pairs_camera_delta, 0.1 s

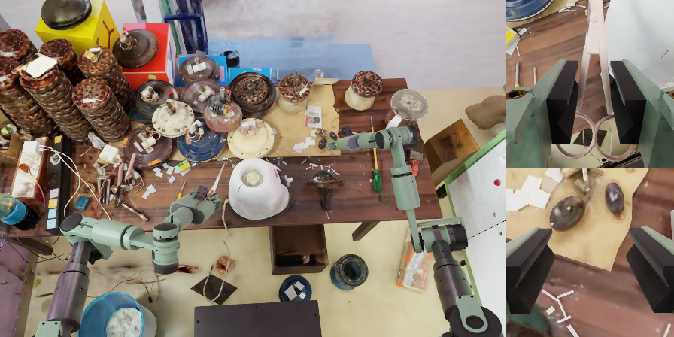R 316 -96 1416, -16 -4 99, 94 -29 14, 49. L -134 85 1189, 19 -17 97, 94 31 -13, 20. Camera 1348, 0 -40 -91

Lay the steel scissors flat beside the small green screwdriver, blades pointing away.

R: position x=+8 y=-10 z=+15 rotation rx=+1.7 ry=-1.5 rz=-3.2 grip=+1 | L: position x=-28 y=+15 z=+57 rotation rx=-0.1 ry=-1.2 rz=-2.9 grip=-12
